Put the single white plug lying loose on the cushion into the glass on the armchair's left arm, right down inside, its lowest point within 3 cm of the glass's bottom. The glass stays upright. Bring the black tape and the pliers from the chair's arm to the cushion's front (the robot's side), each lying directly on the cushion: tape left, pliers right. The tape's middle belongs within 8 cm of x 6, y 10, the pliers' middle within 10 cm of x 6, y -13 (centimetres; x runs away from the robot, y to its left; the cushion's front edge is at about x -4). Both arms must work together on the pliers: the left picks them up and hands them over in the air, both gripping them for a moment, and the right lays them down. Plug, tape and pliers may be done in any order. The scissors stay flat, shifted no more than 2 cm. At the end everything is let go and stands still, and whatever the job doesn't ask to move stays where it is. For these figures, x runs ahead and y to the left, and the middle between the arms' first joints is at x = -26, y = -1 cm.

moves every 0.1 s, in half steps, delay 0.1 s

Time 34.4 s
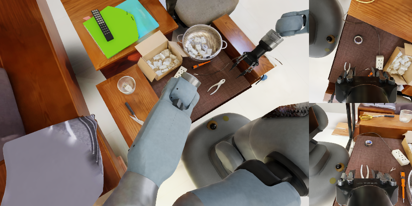C575 R603708342443567452435500576048e705594351 L538683312525592531421500562047e484576214

done
